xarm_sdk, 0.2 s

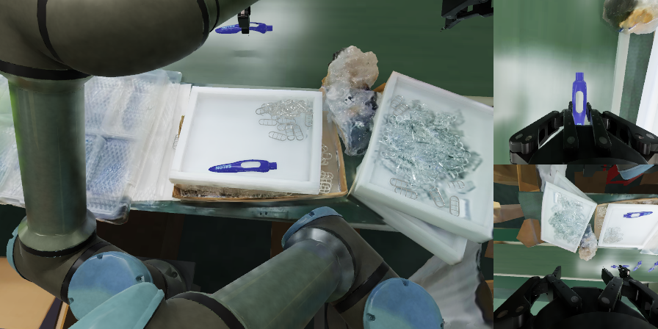R 371 -286 441, 48 -2 -88, 0 100 -2, 88. L 728 88 106, 1 0 -100, -100 -8 -1, 30. Camera -10 -23 761, 42 9 -90, 10 -99 -5
right.set_servo_cartesian([370.8, -286.2, 441.0, -178.4, 28.9, -179.3])
right.set_gripper_position(850)
left.set_servo_cartesian([728.0, 88.2, 105.9, -179.7, -0.3, -85.6])
left.set_gripper_position(293)

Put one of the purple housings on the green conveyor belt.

left.set_servo_cartesian([763.1, 89.5, 48.5, -179.7, -0.3, -85.6])
left.set_gripper_position(0)
